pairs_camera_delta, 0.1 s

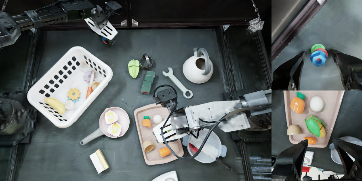R 120 141 592, -5 34 94, 92 -36 18, 54. L -134 -234 794, 12 18 98, 76 62 -20, 57. Camera 701, 0 -31 -95

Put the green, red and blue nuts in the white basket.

R: position x=+12 y=-77 z=+11 rotation rx=-0.4 ry=+0.7 rz=-3.4 grip=-10 | L: position x=+1 y=+2 z=+7 rotation rx=-0.4 ry=-0.1 rz=+0.5 grip=+1
